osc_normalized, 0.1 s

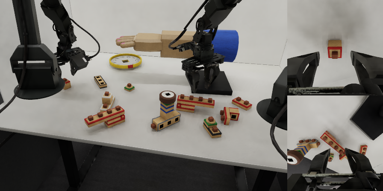R 261 -126 101, -1 -3 -100, 66 -75 1, 51. L 304 406 71, 14 22 -96, -86 51 -1, 56. Camera -451 -73 476, 84 17 -52, 20 -98 0

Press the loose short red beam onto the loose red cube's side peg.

[0.011, -0.042, 0.013, -0.004, -0.001, -0.190, -0.56, 0.000, 0.000, 0.000, 0.000, 0.000, 0.000, -0.67]
